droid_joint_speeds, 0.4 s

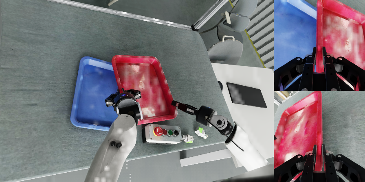R joints -8 -14 38 -102 37 32 32, 391 -71 93, 63 44 -64, 10 -86 -50, 16. L joints -15 23 -34 -96 -27 34 -33, 439 186 93, 67 -26 -69, 10 -89 44, 16. Camera 127 503 748, 39 -47 -79, -17 -88 44

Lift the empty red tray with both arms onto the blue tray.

[-0.18, 0.23, 0.18, 0.22, 0.08, -0.02, 0.03, 1.00, 0.22, 0.21, 0.24, -0.12, 0.12, -0.05, 0.06, 1.00]
